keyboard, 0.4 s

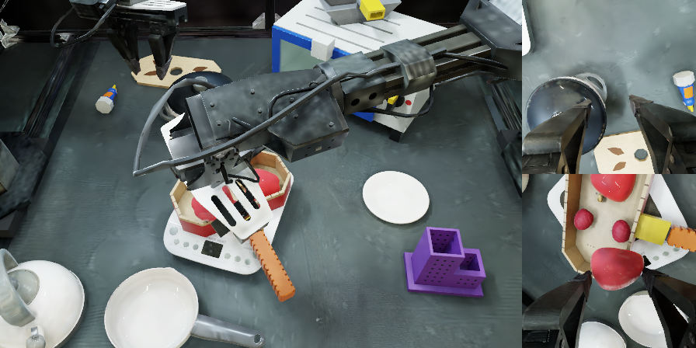R -72 447 322, -10 93 36, 58 34 -74, 50. L -194 441 583, -5 94 -35, -93 9 36, 37. Camera 559, -2 77 63, 100 2 0

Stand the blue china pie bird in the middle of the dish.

R> a8 f3 w9 k7 e3 j3 x11 L> a33 f14 w32 k4 q6 j3 x1
